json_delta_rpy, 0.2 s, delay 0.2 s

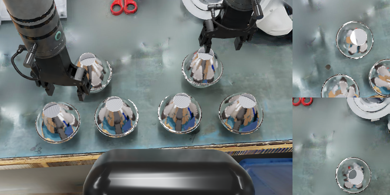R 394 -134 199, 11 2 -99, 10 -99 0, 52. L 310 148 182, 0 0 -100, -19 -98 0, 53. Camera -8 3 731, 48 0 -88, 0 -100 -1

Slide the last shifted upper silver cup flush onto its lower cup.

{"right": {"position": {"x": -0.5, "y": 0.5, "z": -1.1}, "rotation": {"roll": 0.0, "pitch": 0.0, "yaw": 0.1}, "grip": 0.82}}
